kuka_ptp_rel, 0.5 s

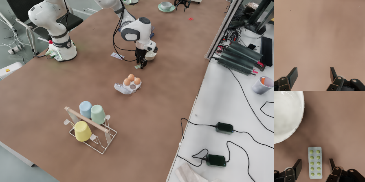R joints -2 30 18 -121 -17 148 -25, 545 -360 14, 0 0 -100, 81 -58 0, 61. L joints 7 23 -24 -113 14 134 54, 593 370 121, 0 1 -100, -98 -20 -1, 70. Camera 884 -1138 848, -24 54 -81, 89 46 4

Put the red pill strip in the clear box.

R: PTP_REL {A1 -0.01, A2 -0.07, A3 0.00, A4 -0.11, A5 0.02, A6 0.04, A7 -0.02}
R: GRIP(61.2)
L: PTP_REL {A1 4.89, A2 4.80, A3 0.27, A4 7.25, A5 1.23, A6 -3.03, A7 19.44}
L: GRIP(70.0)
